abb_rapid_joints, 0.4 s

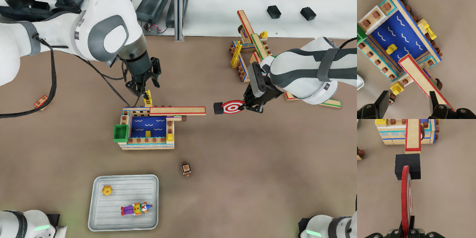R joints -13 5 37 -138 43 144 -103, 445 -243 166, -3 47 -88, 100 6 0, 5. L joints -53 14 14 -107 -20 120 -84, 447 97 261, -13 -21 -97, 83 -56 1, 58. Camera 11 -1 904, 45 0 -89, 2 -100 1
T_ROB_R: MoveAbsJ [-12.8,4.6,37.1,-138.2,43.1,143.8,-103.3], vmax, fine, tool0;
T_ROB_R: g_MoveTo 5.5;
T_ROB_L: MoveAbsJ [-53.1,13.8,14.0,-107.2,-20.1,120.0,-84.1], vmax, fine, tool0;
T_ROB_L: g_MoveTo 57.7;

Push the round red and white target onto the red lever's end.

T_ROB_R: MoveAbsJ [-12.6,5.7,37.1,-137.6,43.5,144.7,-102.5], vmax, fine, tool0;
T_ROB_R: g_MoveTo 0.0;
T_ROB_L: MoveAbsJ [-60.3,15.2,17.1,-109.2,-7.9,123.0,-124.7], vmax, fine, tool0;
T_ROB_L: g_MoveTo 57.5;
